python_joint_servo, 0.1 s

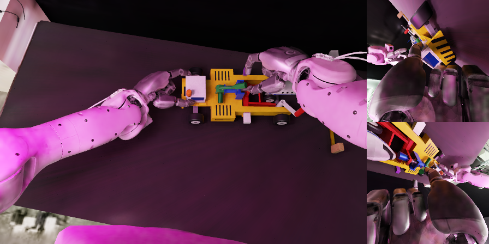R joints 110 -24 -60 70 -46 -11 13, 567 -123 141, -6 34 -94, -99 -14 1, 35, tips -50 -74 200, -47 -118 199, -26 -78 97, -6 -81 91, 13 -87 80. L joints 67 -28 -17 60 -44 -27 14, 545 36 56, 11 -82 -57, 97 21 -11, 64, tips -57 63 195, -60 141 196, -28 80 95, -8 83 91, 11 89 80. Camera 220 2 802, 30 5 -95, 16 -99 0
right.servo_j([1.911, -0.425, -1.041, 1.218, -0.808, -0.195, 0.220])
right.gripper.move(0.035)
right.move_thumb(-0.050, -0.074, 0.200)
right.move_index(-0.047, -0.118, 0.199)
right.move_middle(-0.026, -0.078, 0.097)
right.move_ring(-0.006, -0.081, 0.091)
right.move_little(0.013, -0.087, 0.080)
left.servo_j([1.167, -0.481, -0.304, 1.042, -0.773, -0.476, 0.244])
left.gripper.move(0.064)
left.move_thumb(-0.057, 0.063, 0.195)
left.move_index(-0.060, 0.141, 0.196)
left.move_middle(-0.028, 0.080, 0.095)
left.move_ring(-0.008, 0.083, 0.091)
left.move_little(0.011, 0.089, 0.080)

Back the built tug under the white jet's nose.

right.servo_j([1.901, -0.421, -1.040, 1.211, -0.808, -0.199, 0.220])
right.gripper.move(0.038)
right.move_thumb(-0.049, -0.075, 0.199)
left.gripper.move(0.021)
left.move_thumb(-0.057, 0.062, 0.196)
left.move_ring(-0.009, 0.083, 0.091)
